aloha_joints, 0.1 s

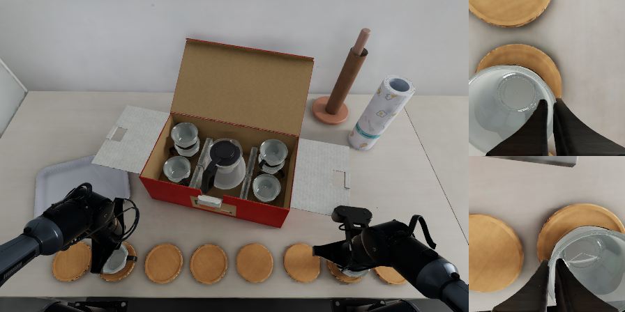R joints 16 65 -20 0 46 22, 134 -264 56, 8 -1 -100, -13 -99 0, 5. L joints -17 77 -32 10 53 -110, 174 280 62, -1 16 -99, 100 -7 -2, 6. Camera 0 -1 718, 54 -1 -84, -1 -100 1
[-0.300, 1.350, -0.556, 0.178, 0.919, -1.920, 0.06, 0.286, 1.130, -0.346, 0.007, 0.803, 0.377, 0.05]

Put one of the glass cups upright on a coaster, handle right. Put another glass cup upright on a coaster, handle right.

[-0.303, 1.358, -0.551, 0.195, 0.907, -1.921, 0.00, 0.282, 1.129, -0.334, 0.003, 0.781, 0.371, 0.00]
